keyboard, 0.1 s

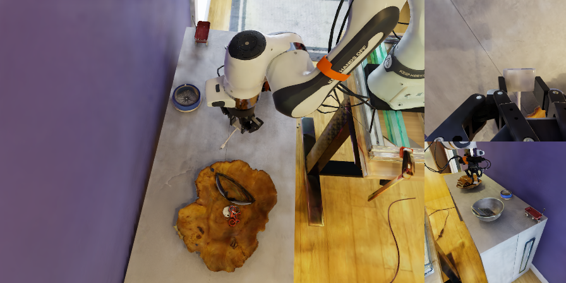R 79 775 446, 3 100 7, 76 2 -65, 36. Camera 899, 0 89 45, 100 0 0

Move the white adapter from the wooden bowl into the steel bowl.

> d2 r1 w14 q2 x36
